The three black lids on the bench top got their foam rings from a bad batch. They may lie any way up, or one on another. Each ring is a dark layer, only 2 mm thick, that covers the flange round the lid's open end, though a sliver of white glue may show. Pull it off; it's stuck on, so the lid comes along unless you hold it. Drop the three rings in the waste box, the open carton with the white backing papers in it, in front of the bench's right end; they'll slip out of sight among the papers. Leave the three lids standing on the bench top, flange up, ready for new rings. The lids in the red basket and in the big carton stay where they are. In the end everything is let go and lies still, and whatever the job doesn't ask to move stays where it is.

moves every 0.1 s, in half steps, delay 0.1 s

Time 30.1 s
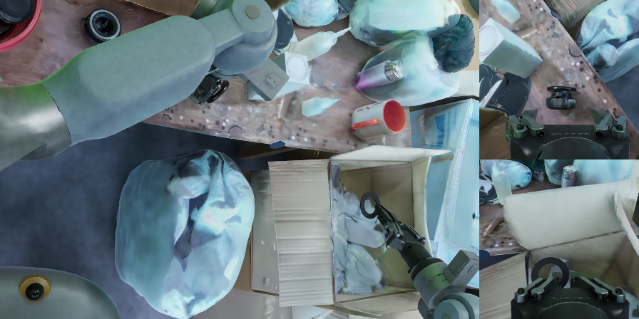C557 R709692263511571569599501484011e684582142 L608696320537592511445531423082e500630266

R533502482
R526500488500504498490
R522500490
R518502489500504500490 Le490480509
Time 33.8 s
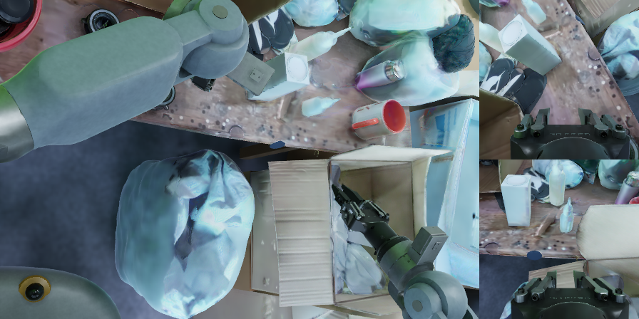C557 R677692274498573568600500503025e687583151 L608695323551584519464540416036e490633263

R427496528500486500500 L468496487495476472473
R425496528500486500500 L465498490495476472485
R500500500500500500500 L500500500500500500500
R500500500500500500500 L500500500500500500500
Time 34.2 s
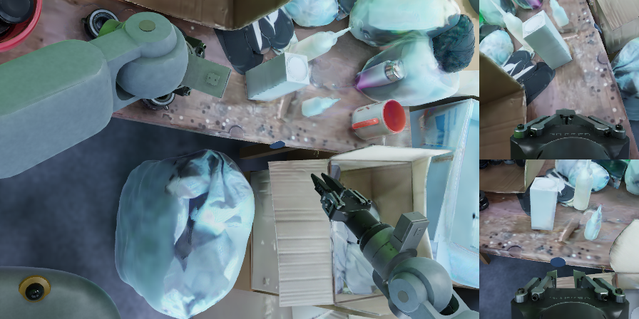C557 R664692278493573567599500511025e689585156 L601695322560576524484541410000e477642255

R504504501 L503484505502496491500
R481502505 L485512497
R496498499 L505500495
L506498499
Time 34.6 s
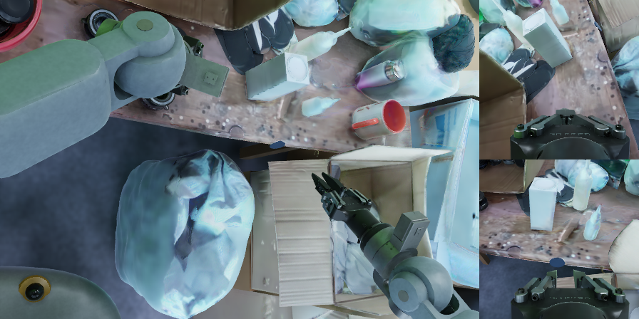C557 R665692278494574567599499510025e689585156 L601694323561575525486542410000e477642255

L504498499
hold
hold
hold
